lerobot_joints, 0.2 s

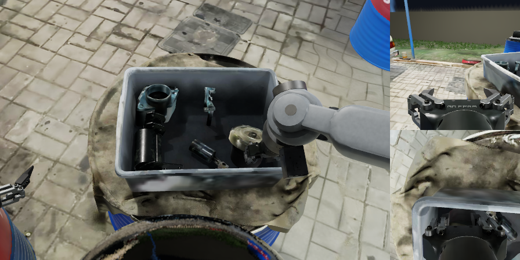R joints -134 -40 90 113 -23 31 -59, 470 -202 60, 28 3 -96, -11 99 0, 44. L joints 109 -61 -75 -134 -43 34 23, 424 338 148, 92 -27 -28, -27 -96 1, 102. Camera -1 4 848, 58 -6 -81, -3 -100 5
{"right_j1.pos": -134.1, "right_j2.pos": -40.4, "right_j3.pos": 90.2, "right_j4.pos": 113.3, "right_j5.pos": -22.9, "right_j6.pos": 30.9, "right_j7.pos": -59.3, "right_grip.pos": 43, "left_j1.pos": 109.5, "left_j2.pos": -60.9, "left_j3.pos": -75.1, "left_j4.pos": -133.6, "left_j5.pos": -43.2, "left_j6.pos": 33.5, "left_j7.pos": 22.6, "left_grip.pos": 100}

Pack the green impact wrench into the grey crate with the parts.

{"right_j1.pos": -133.1, "right_j2.pos": -42.1, "right_j3.pos": 88.3, "right_j4.pos": 111.7, "right_j5.pos": -22.9, "right_j6.pos": 30.7, "right_j7.pos": -57.4, "right_grip.pos": 43, "left_j1.pos": 109.5, "left_j2.pos": -60.9, "left_j3.pos": -75.1, "left_j4.pos": -133.6, "left_j5.pos": -43.2, "left_j6.pos": 33.5, "left_j7.pos": 22.6, "left_grip.pos": 100}
